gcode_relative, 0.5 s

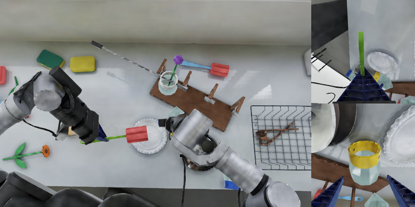R 405 8 81, 23 13 -97, -49 87 0, 94. L 207 206 165, -19 -54 -82, 71 51 -50, 0. Camera 196 3 1002, 24 12 -96, 45 -89 0

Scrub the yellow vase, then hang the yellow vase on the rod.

T1 G91 G1 X9.7 Y3.9 Z-39.7 A0.0 B0.0 C0.0 S53.8
